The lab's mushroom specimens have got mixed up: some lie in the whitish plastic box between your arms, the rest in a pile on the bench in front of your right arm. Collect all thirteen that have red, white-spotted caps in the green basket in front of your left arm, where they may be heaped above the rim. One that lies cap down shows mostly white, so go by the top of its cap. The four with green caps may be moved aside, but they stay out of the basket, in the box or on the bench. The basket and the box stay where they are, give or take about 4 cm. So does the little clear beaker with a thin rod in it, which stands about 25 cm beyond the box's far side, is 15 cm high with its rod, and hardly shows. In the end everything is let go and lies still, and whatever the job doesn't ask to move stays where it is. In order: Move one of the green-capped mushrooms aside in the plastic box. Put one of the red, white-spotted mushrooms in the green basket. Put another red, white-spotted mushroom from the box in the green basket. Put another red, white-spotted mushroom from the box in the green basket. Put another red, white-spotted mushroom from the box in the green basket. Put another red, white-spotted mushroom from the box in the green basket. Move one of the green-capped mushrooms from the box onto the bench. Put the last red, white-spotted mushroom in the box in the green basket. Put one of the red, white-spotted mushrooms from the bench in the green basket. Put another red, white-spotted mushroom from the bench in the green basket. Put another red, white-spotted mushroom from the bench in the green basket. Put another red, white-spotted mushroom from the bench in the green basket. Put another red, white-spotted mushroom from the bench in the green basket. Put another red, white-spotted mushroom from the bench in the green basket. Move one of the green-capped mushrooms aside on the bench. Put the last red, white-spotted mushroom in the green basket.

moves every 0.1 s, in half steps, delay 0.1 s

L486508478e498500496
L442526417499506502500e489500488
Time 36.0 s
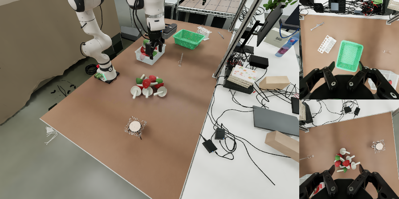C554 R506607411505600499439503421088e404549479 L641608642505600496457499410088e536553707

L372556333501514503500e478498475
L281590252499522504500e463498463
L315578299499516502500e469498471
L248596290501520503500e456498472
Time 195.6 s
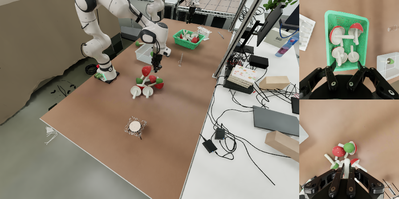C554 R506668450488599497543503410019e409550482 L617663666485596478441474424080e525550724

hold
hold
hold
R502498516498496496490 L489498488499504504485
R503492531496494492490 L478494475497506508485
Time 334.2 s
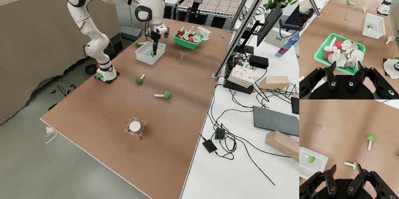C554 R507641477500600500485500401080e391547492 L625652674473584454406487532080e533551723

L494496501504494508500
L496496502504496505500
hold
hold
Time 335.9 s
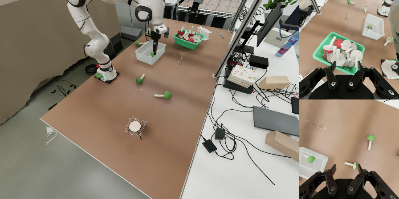C554 R507641477500600500485500401080e391547492 L625651675471585455406483529080e533551722

done
